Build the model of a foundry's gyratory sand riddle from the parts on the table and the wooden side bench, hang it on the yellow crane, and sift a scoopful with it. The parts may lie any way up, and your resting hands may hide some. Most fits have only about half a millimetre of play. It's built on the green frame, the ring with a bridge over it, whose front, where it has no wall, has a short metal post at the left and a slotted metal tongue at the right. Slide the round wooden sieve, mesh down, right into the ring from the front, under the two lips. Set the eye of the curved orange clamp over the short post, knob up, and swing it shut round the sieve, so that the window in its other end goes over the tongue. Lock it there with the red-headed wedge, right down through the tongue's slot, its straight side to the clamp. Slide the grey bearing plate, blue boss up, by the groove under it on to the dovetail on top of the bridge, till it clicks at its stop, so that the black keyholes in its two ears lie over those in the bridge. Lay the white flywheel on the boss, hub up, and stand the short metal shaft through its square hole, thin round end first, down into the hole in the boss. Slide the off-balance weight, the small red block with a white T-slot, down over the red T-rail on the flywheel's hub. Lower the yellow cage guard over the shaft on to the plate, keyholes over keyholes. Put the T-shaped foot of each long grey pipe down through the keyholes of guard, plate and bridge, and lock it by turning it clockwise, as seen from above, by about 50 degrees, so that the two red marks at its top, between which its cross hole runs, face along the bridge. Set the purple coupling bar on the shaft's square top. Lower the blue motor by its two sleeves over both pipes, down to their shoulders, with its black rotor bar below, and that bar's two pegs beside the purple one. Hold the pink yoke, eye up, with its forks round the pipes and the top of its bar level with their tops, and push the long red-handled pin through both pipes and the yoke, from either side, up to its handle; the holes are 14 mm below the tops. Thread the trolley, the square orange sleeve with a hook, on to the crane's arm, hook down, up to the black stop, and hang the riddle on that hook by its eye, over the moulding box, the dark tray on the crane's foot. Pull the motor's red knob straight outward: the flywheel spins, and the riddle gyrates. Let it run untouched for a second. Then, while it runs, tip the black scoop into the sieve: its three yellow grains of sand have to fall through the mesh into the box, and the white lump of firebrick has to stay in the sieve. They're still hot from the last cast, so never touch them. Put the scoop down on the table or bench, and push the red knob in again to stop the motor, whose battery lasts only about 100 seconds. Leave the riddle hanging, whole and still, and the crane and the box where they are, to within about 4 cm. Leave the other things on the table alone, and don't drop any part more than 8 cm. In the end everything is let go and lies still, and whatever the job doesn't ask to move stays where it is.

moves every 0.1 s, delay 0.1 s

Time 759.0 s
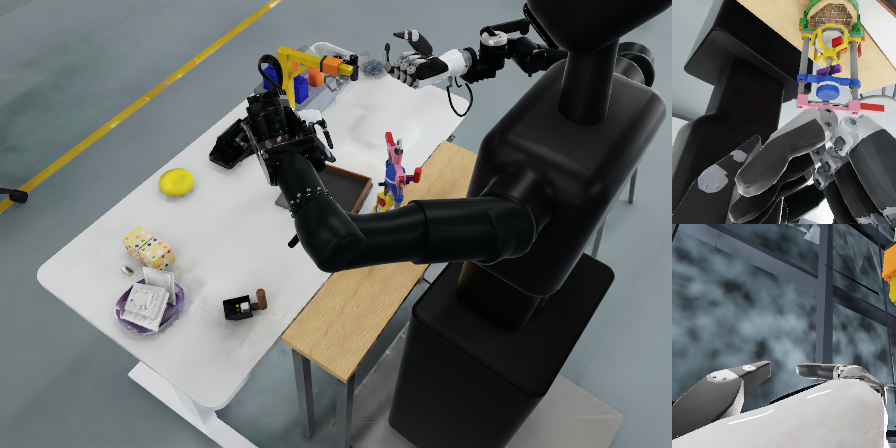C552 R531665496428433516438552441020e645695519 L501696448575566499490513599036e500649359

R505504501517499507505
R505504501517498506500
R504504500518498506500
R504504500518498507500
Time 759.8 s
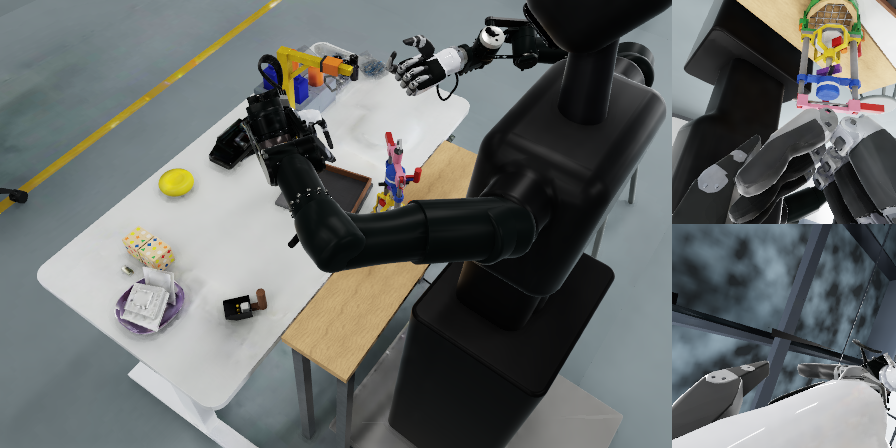C552 R535669495443422474429562468023e646690522 L501696448575566499490513599036e500649359

R503505499517497506505e497482508
R504501501518498507500
R503504500518498506500
R503506498518497505500
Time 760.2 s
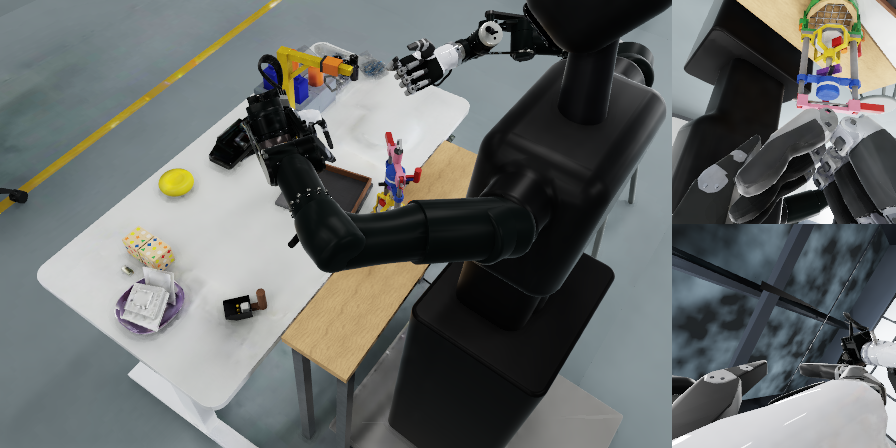C552 R537671494452426452424562481026e646685524 L501696448575566499490513599036e500649359

R503506498518497505505e496484506
R503506498518497505505e496482506
R502502500519497506500
R502504498518497506500
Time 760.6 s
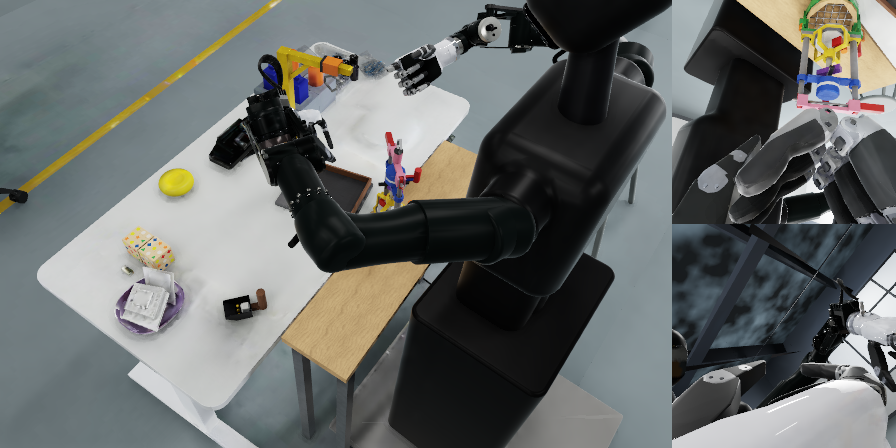C552 R538675492460439432420560493028e644680526 L501696448575566499490513599037e500649359

R502506497518497505500
R502507497518497505500
R502507497518497505500e497486503
R502507497518497505500e498485503
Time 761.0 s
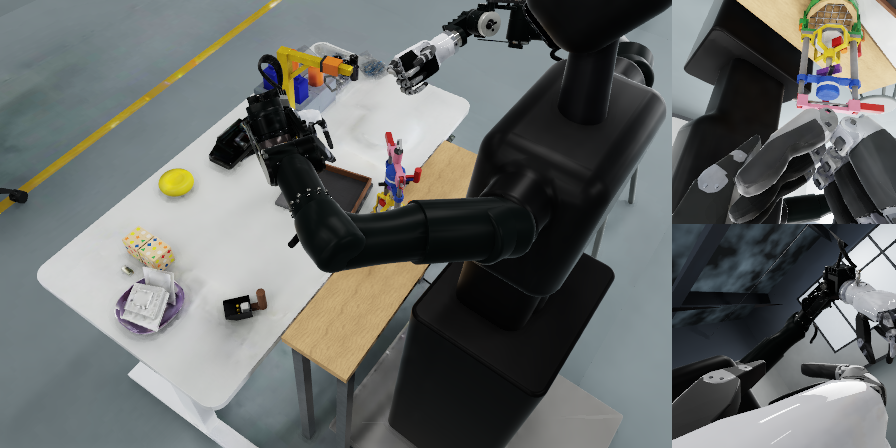C552 R540679491467456416416555504028e643678526 L501696448575566499490513599037e500649359

R501504498519497506500
R501506496518497505500
R502508494517497504500
R502508494518497504500
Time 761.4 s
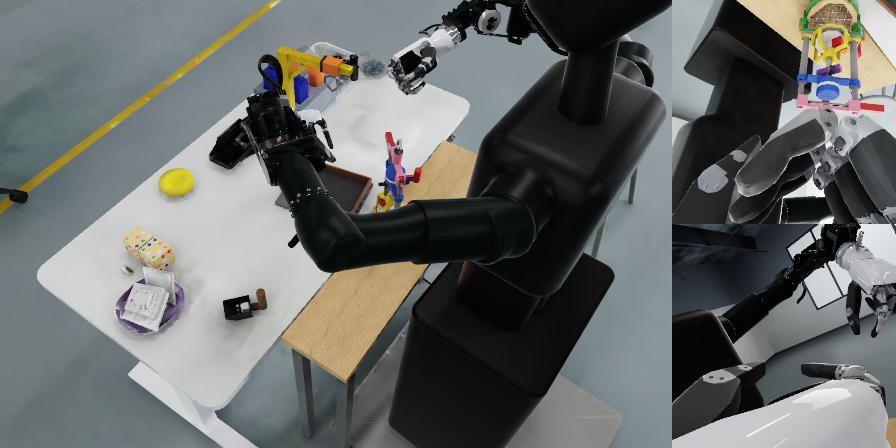C552 R540683489473479406413546514028e643674527 L501696448575566499490513599037e500649359

R501508495518497505500
R501508494518497505500
R501509494518497504500
R501509493518497504500
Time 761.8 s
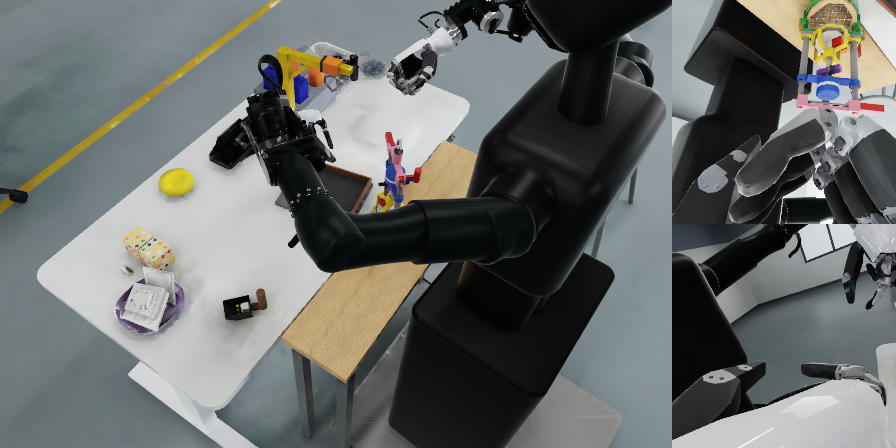C552 R541688487478503402409536522028e643672527 L501696448575566499490513599037e500649359

R500504496510498503500
R500505495509498503500
R500510495514498503500
R500506494511498503500
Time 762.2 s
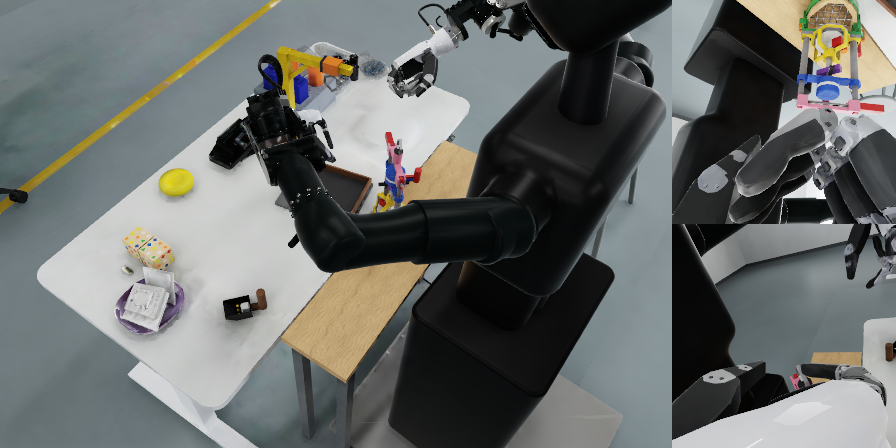C552 R541692485481521404407528525028e642671528 L501696448575566499490513599037e500649359

R500507495511499503500
R500510494513499503500
R500508494511498502500
R499508494511498502500
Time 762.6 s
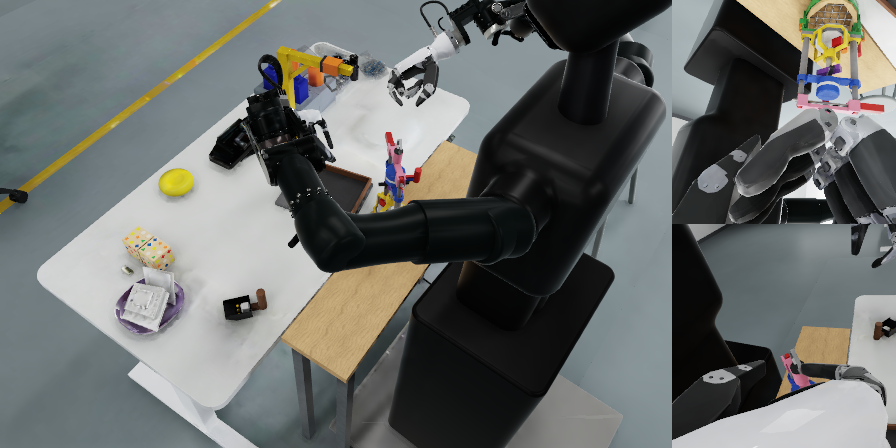C552 R542696483481537409406520527028e642671528 L501696448575566499490513599037e500649359

R499511493512498503500
R499510492511498503500
R499511492510499502500
R498510492510499502500
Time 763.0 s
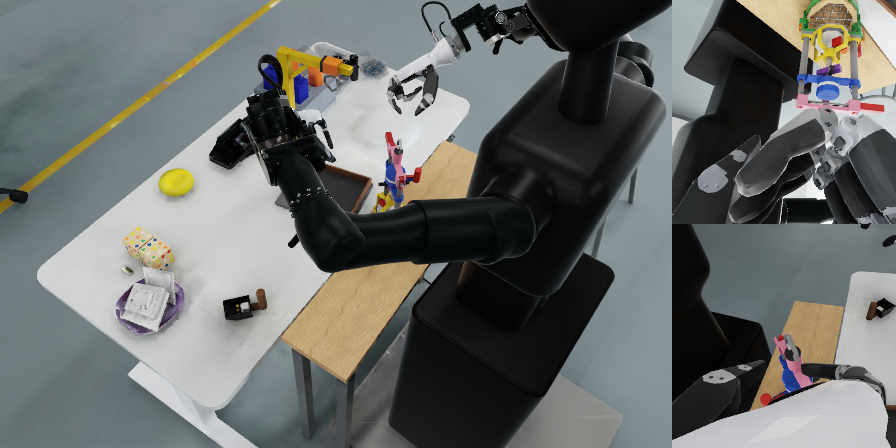C552 R541700481481551416405512528028e641671528 L501696448575566499490513599037e500649359

R499510492509498502500
R498508493508498502500
R499505495505499501500e496493501
R498504495503499501500e496492501
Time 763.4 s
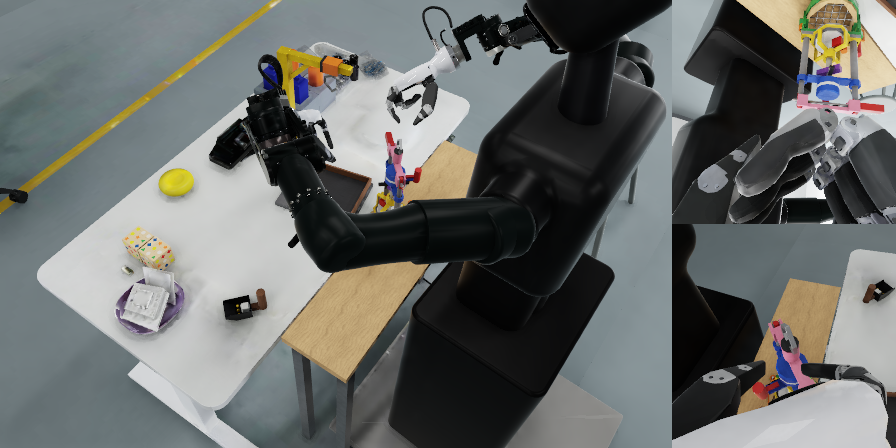C552 R541705479482561423404507528028e639672528 L501696448575566499490513599037e500649359

R497502497503500502500
R497504496503500502500
R498506495
R499506495502499500500
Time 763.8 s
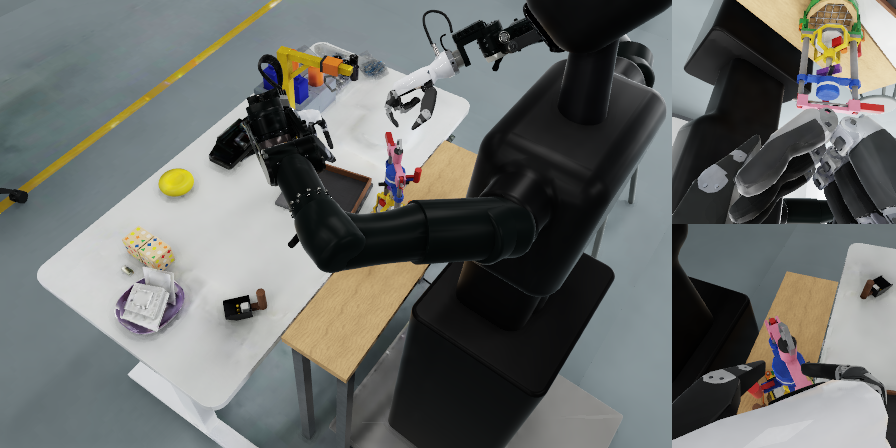C552 R540707478480564425404503528028e637671528 L501696448575566499490513599037e500649359

R499506496
R498504496502500501500
R498504497e495493501
R499505496502499500500e496491501
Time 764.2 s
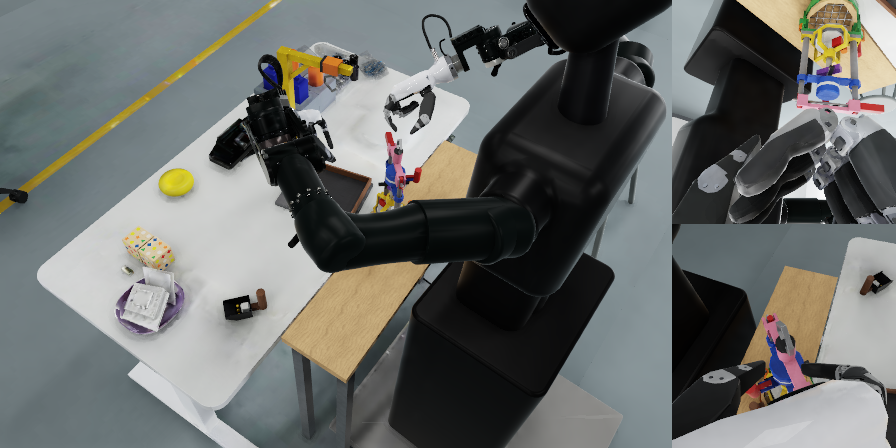C552 R540710476481565427404502528028e636671528 L501696448575566499490513599037e500649359

R497499499503499501500
R498501498
R498503497501500501500
R498503497502500501500
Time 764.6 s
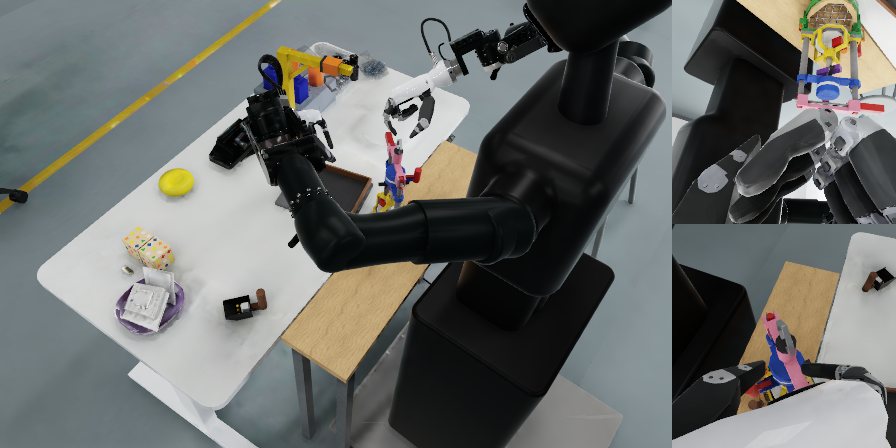C552 R539711476481567429404501527028e634670528 L501696448575566499490513599037e500649359

R499504497
R499504497501499500500e496494500
R499505497502500500500e495492500
R497500499
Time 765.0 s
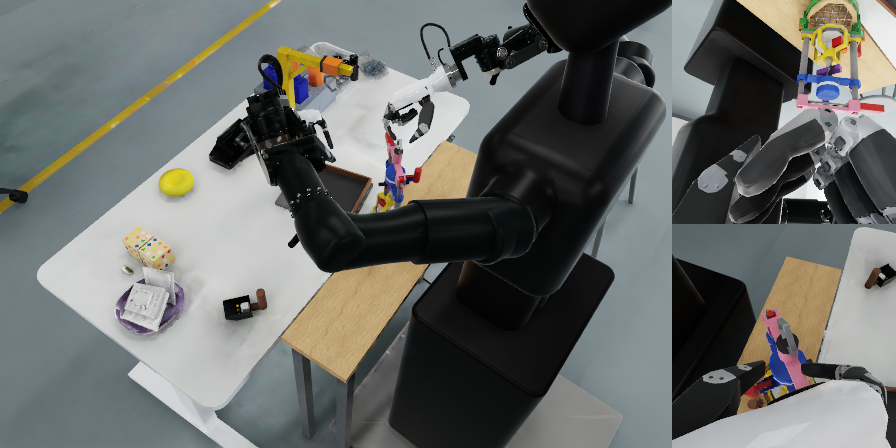C552 R539713475481569430404501527028e633669528 L501696448575566499490513599037e500649359

R498500498
hold
hold
hold
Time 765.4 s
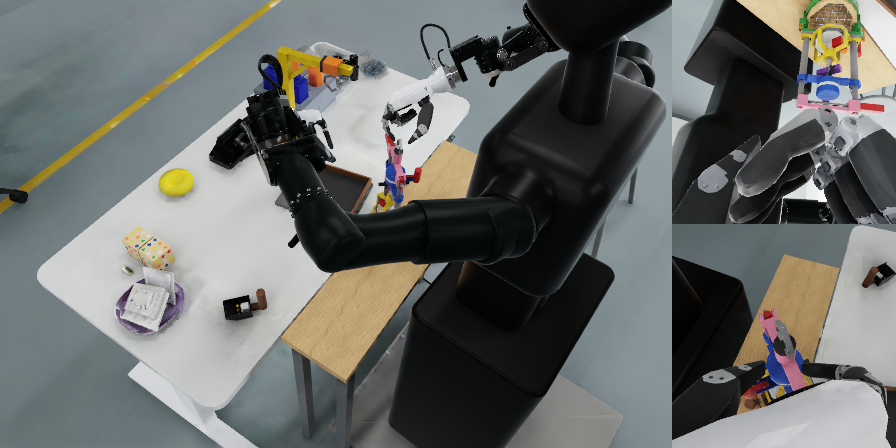C552 R539713474480569431404500527028e632669528 L501696448575566499490513599037e500649359

hold
R499501497
R499503495
R499504493
R500504494
R500504494
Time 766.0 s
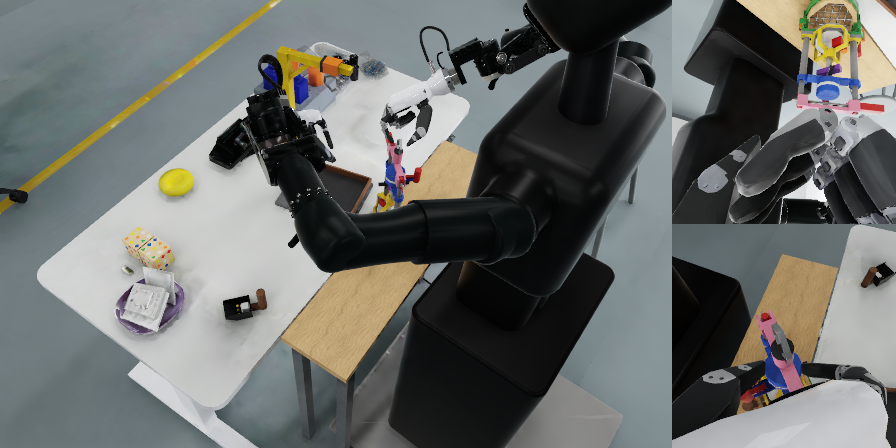C552 R538714473480570431404499527028e631669528 L501696448575566499490513599037e500649359

R500504495e495494500
R500504495e495492500
R498499496
R499501495
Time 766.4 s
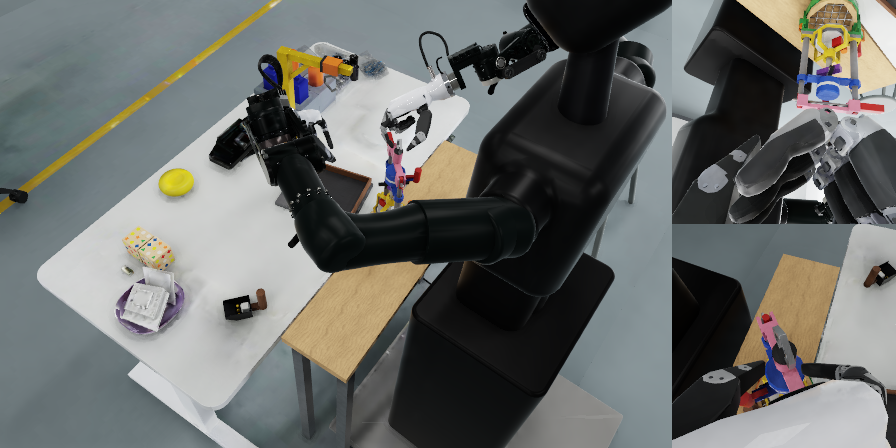C552 R538716471480570431404500528028e629668528 L501696448575566499490513599037e500649359

R500502496
R500503496
R500504496e495494500
R500504496e494493500
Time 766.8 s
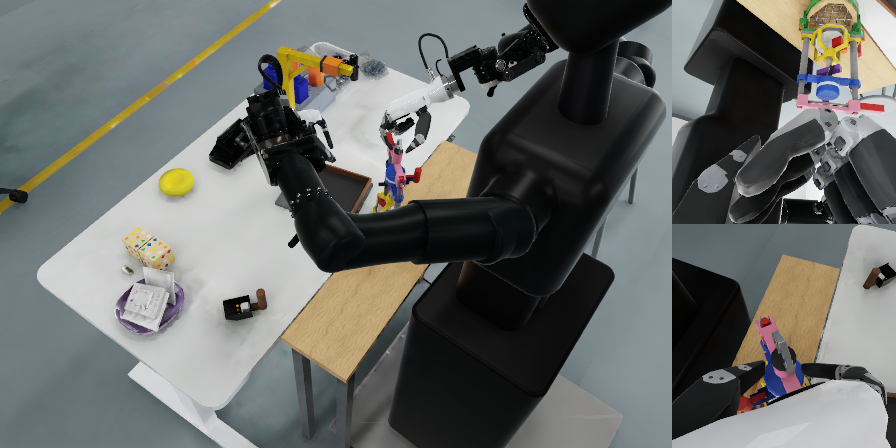C552 R538717470480570431404500527028e628668527 L501696448575566499490513599037e500649359

R497499496
R498501496
R499503497
R500502498500500500469
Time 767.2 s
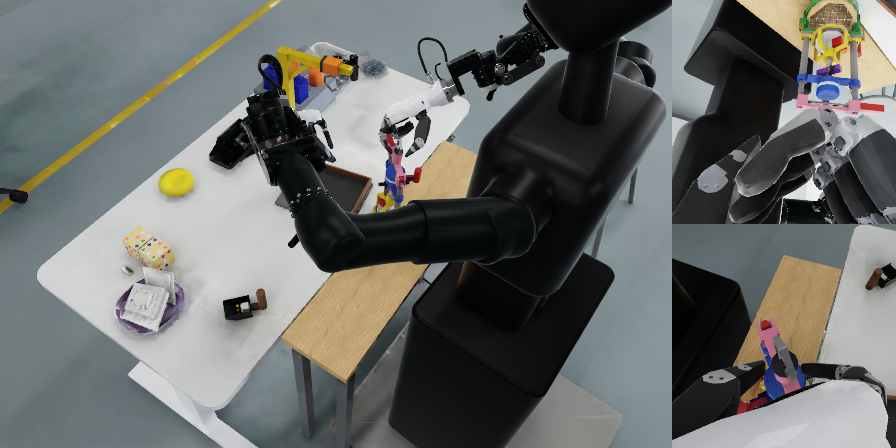C552 R537718469480570431404499527028e626667527 L501696448575566499490513599037e500649359

R500501499500500500469e498495500
R501501499500500500485e498495500
R501501500500500500485
R501501500500500500485
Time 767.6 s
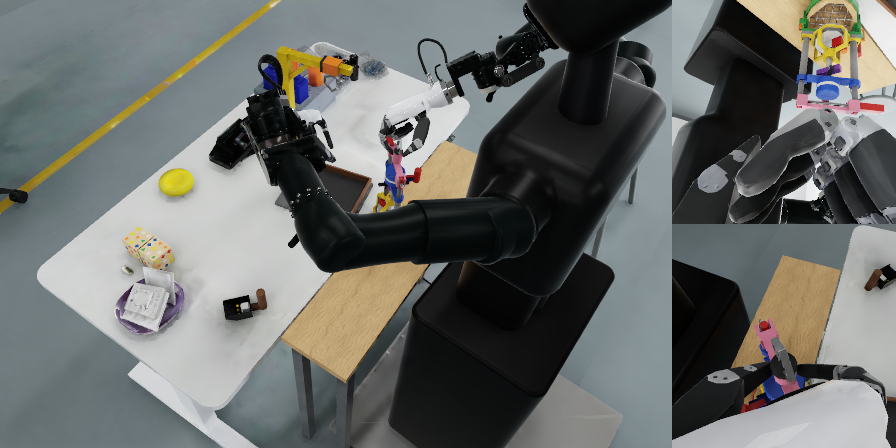C552 R537718468480569431404499527019e625666527 L501696448575566499490513599037e500649359

hold
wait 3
R501492500
R501483501
R499478501
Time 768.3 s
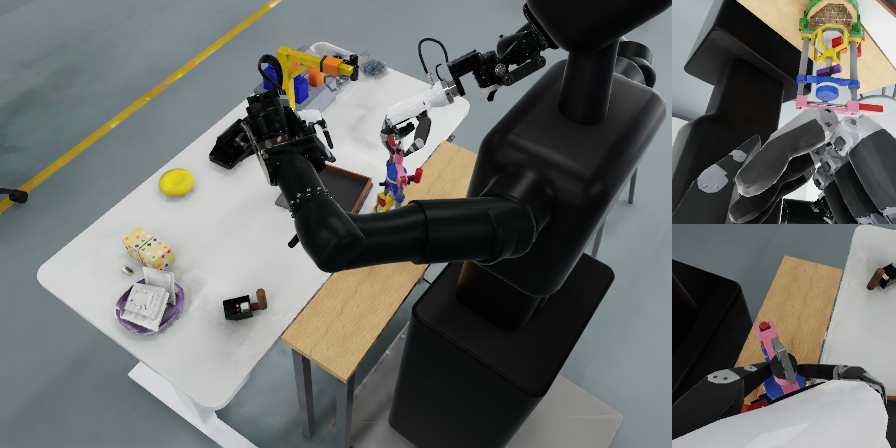C552 R538717468481570431404501527019e626665527 L501696448575566499490513599037e500649359

R496475500
R496478500e500481499
R496479500e500480499
R496479503501500503490
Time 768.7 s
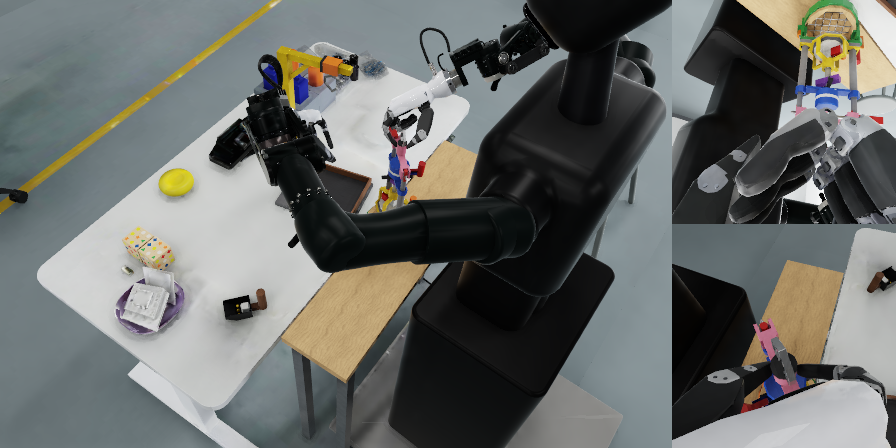C552 R538711469481570431404502528019e626660527 L501696448575566499490513599037e500649359

R497482506500501503490
R498485510500503503490
R498487512500503502490e508486499
R498489508e504485499
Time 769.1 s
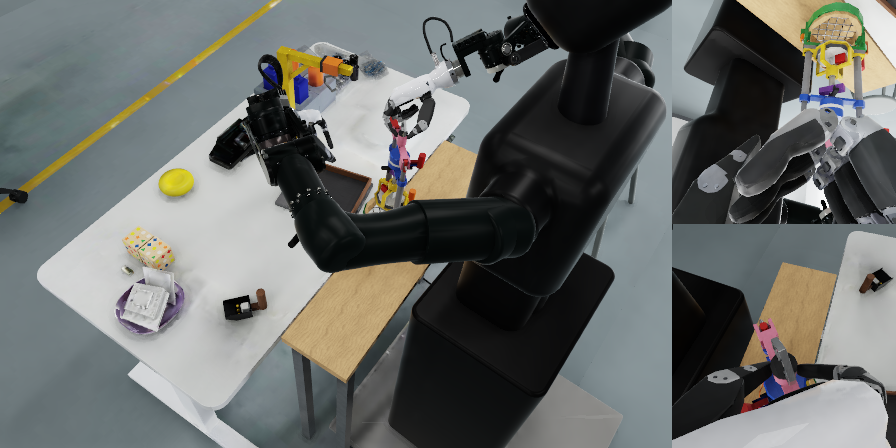C552 R539708471480570431405502530019e629656527 L501696448575566499490513599037e500649359

R496486510501502503490
R497487512501504503490
R498488513501504502490
R497489508500502502490
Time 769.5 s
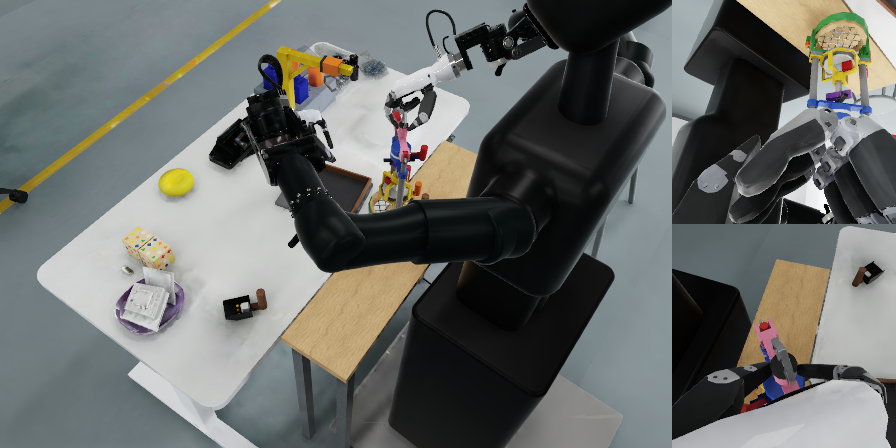C552 R539705476477570433406501534019e631653527 L501696448575566499490513599037e500649359

R496488509500502503490
R496488512500504503490e506487498
R497487514500505502490e506485497
R495483514501504503490
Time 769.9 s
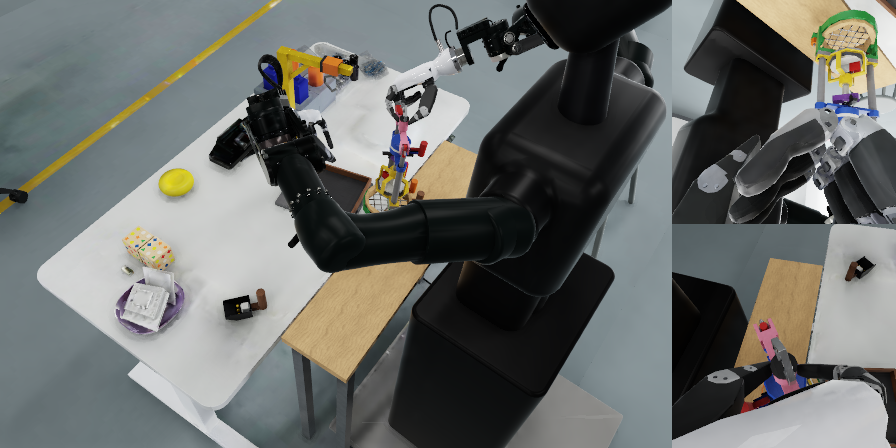C552 R539704480474570433408502538019e634650527 L501696448575566499490513599037e500649359

R496486513501503503490
R495488513501504502490
R492487513500505502490
R491487513500506503490
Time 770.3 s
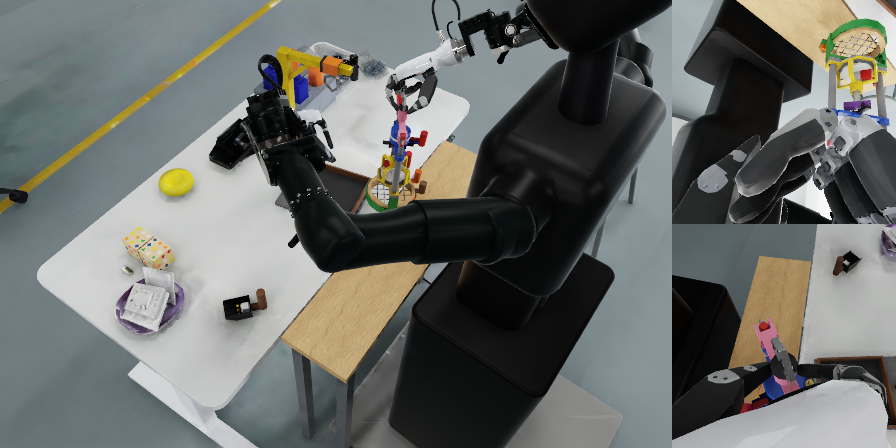C552 R539701485470570436410502544019e636648526 L501696448575566499490513599037e500649359

R492488513501506502490e499488497
R492488512501506502490e498486496
R486485509501505504490
R483489506500506503490
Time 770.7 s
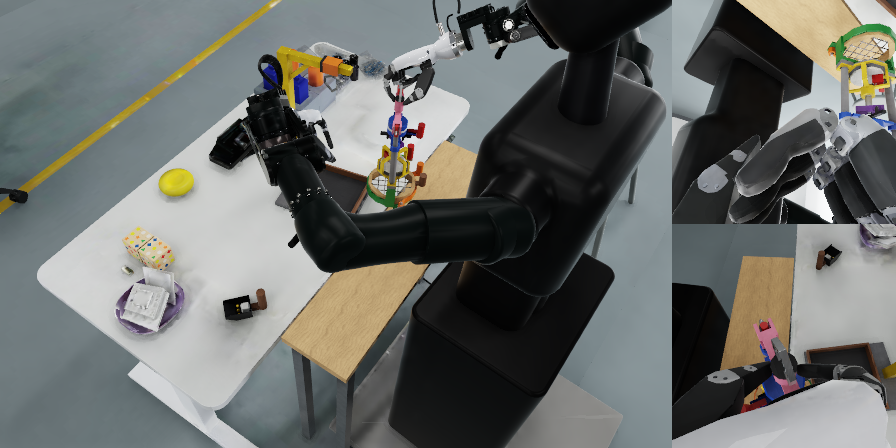C552 R537699491464571439414501552019e635645525 L501696448575566499490513599037e500649359

R482492504500507502490
R482492502501506502490e482486494
R485492501501504502490e485483492
R483489498501503503490
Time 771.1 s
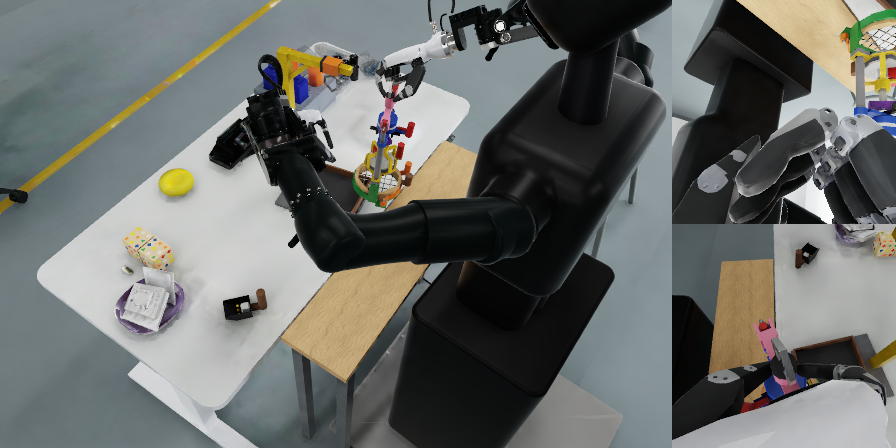C552 R532700493459571443420502560019e629643524 L501696448575566499490513599037e500649359

R481491497501504503490
R483495496501504502490
R484494495500503503490e483486490
R486494496500502503490e484483488
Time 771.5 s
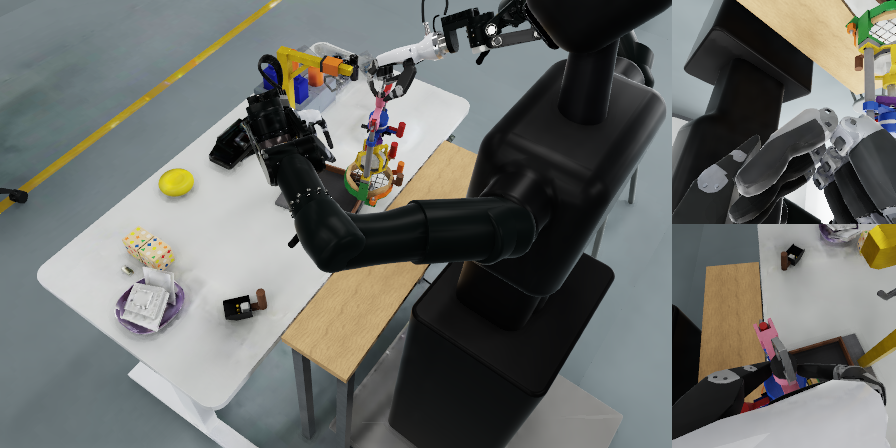C552 R527700493455571446424502565019e623640522 L501696448575566499490513599037e500649359

R485490495502501503490
R487491496501501503490
R489494497500501502490
R490494497500502502490e489486489
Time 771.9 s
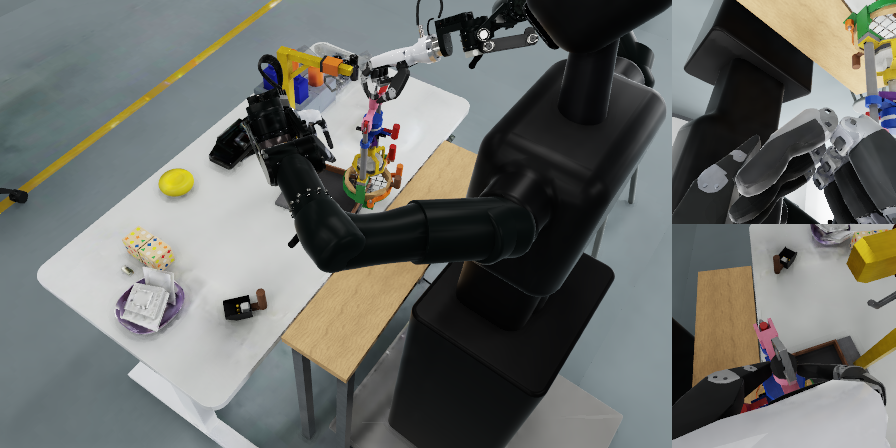C552 R523700492453571447426501567019e618636519 L501696448575566499490513599037e500649359

R490495497e488483486
R488490494502500503490
R489490496501501503490
R491493497
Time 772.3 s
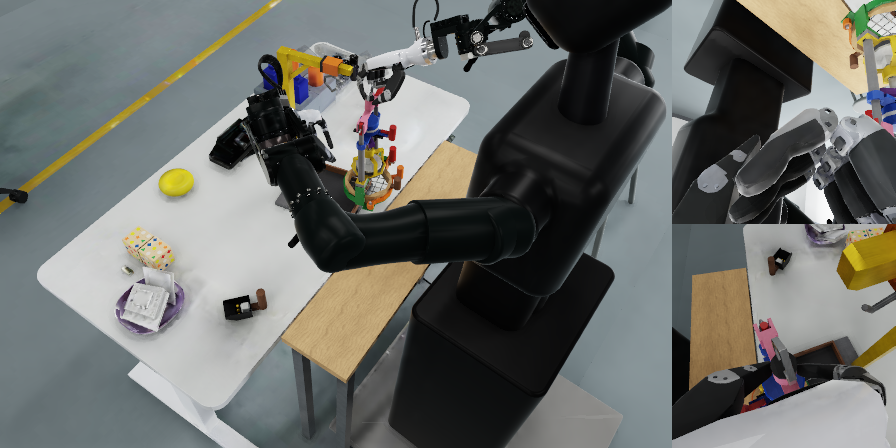C552 R521701492452571449428502569019e614632515 L501696448575566499490513599037e500649359

R491493498e492489489
R492494497501501502490e491487487
R490490495502500503490
R490492496501501503490
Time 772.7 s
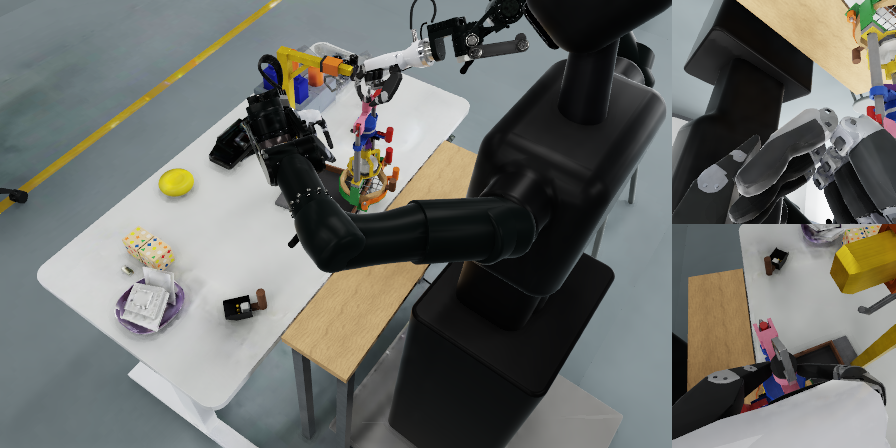C552 R519701491451571450429502571019e611630512 L501696448575566499490513599037e500649359

R491494498
R492494497e493491489
R492495498500501502490e492489487
R490492495501500503490
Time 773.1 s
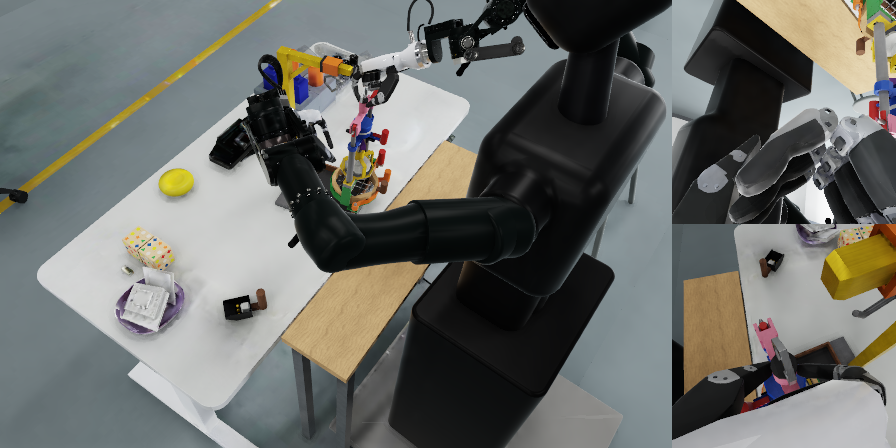C552 R518702491450571450431502572019e609629510 L501696448575566499490513599037e500649359

R490492496501500503490
R494493498
R495493499
R496493499
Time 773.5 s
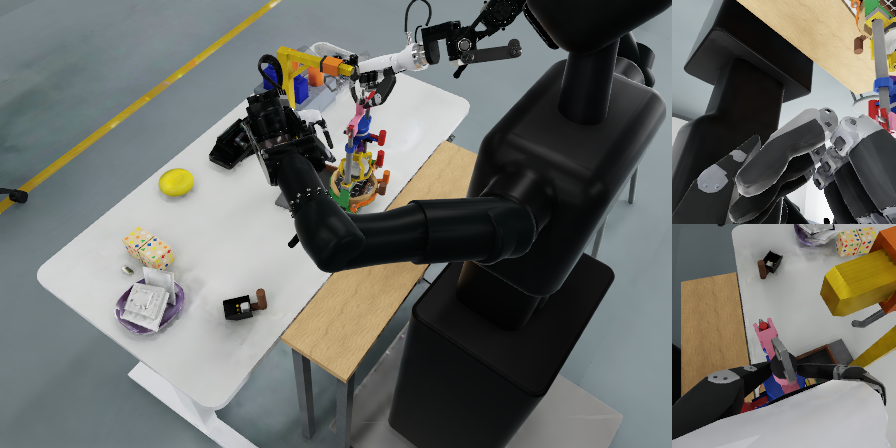C552 R516702490450571451431501573019e607628508 L501696448575566499490513599037e500649359

R496493499
R496493499
R497494499
R498496500
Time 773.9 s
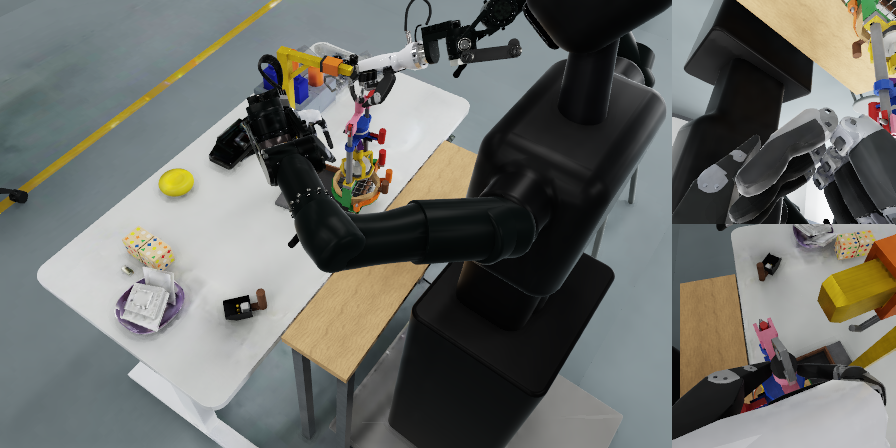C552 R516701490449571451431500572019e607628508 L501696448575566499490513599037e500649359

R499498500
hold
hold
hold
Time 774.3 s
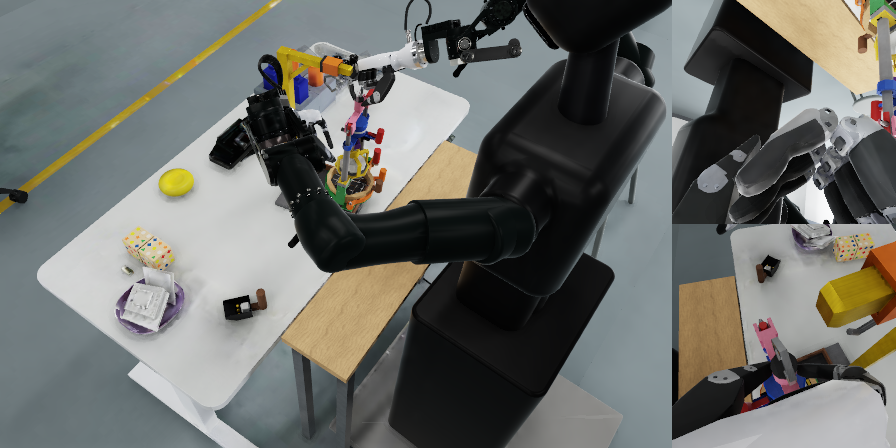C552 R515700490448570451431500572019e607627508 L501696448575566499490513599037e500649359

hold
hold
hold
hold
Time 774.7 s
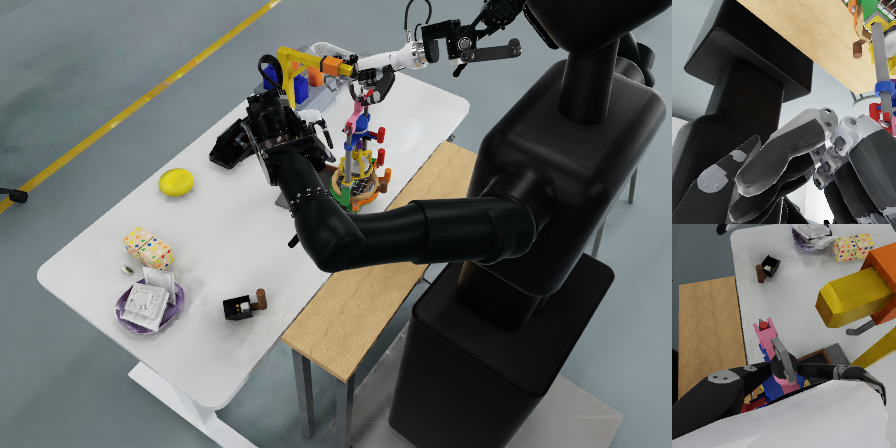C552 R515700490448570451431500572019e607627508 L501696448575566499490513599037e500649359

hold
hold
hold
hold
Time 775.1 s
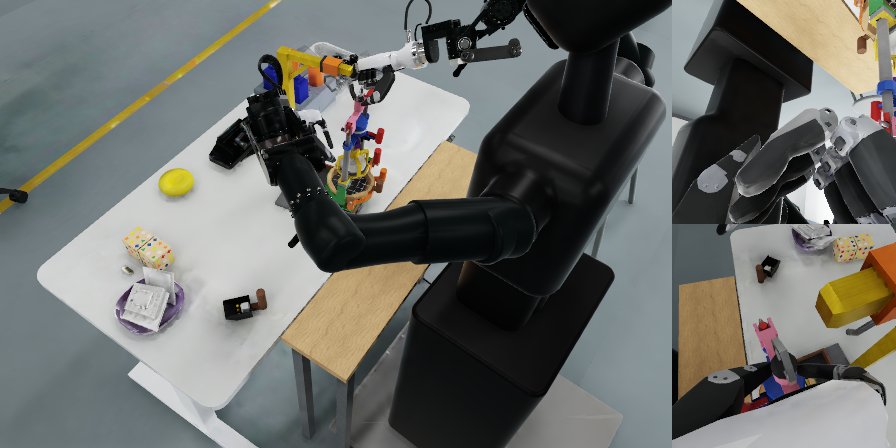C552 R515700490448570451431500572019e607627508 L501696448575566499490513599037e500649359

hold
hold
hold
hold
